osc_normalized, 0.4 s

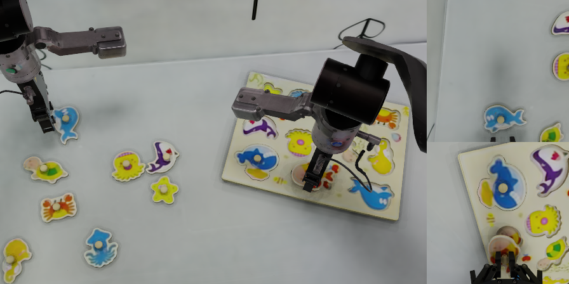R 445 -142 47, 0 0 -100, 90 -43 0, 11. L 557 307 49, 0 0 -100, -96 -28 0, 21. Camera 115 21 847, 44 0 -90, 0 -100 0

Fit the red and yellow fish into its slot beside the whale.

[0.020, -0.024, -0.048, -0.002, 0.000, -0.230, 1.00, 0.000, 0.000, 0.000, 0.000, 0.000, 0.000, 0.41]
